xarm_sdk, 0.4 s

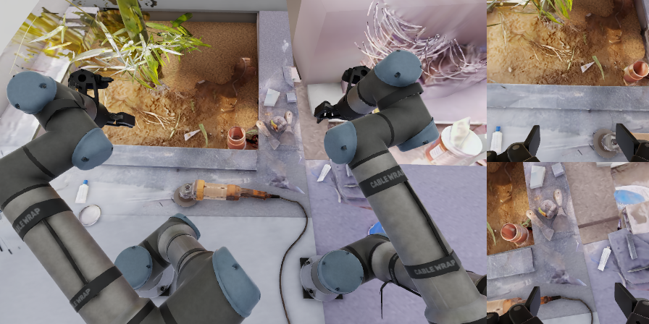R 410 -288 393, 29 9 -95, -16 -98 -14, 88. L 373 367 413, 45 -1 -89, 2 -100 1, 88. Camera -91 -8 1026, 49 -1 -87, 2 -100 2
right.set_servo_cartesian([409.6, -287.9, 392.6, -171.5, -15.6, -11.4])
right.set_gripper_position(850)
left.set_servo_cartesian([372.5, 367.3, 413.4, 179.1, -26.8, 1.3])
left.set_gripper_position(850)

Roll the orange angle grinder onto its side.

right.set_servo_cartesian([436.5, -140.2, 300.6, -176.5, 11.2, -31.5])
